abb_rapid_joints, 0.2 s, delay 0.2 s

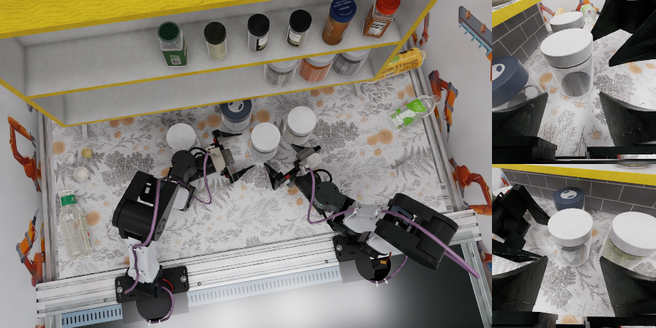R joints 47 85 8 71 20 7, 273 -101 90, 89 44 -11, 43 -90 -7, 92. L joints -29 119 36 80 48 13, 315 -9 52, 22 -98 -4, -97 -21 -15, 94. Camera 36 42 1130, 22 -4 -98, -18 -98 0
T_ROB_R: MoveAbsJ [47.0,84.6,7.5,70.7,19.8,6.8], vmax, fine, tool0;
T_ROB_R: g_MoveTo 91.5;
T_ROB_L: MoveAbsJ [-28.7,119.4,36.4,79.7,47.8,13.1], vmax, fine, tool0;
T_ROB_L: g_MoveTo 93.6;

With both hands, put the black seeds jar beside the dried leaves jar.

T_ROB_R: MoveAbsJ [45.2,92.4,12.2,76.0,17.6,6.5], vmax, fine, tool0;
T_ROB_R: g_MoveTo 91.4;
T_ROB_L: MoveAbsJ [-32.1,124.4,40.4,80.2,44.1,12.6], vmax, fine, tool0;
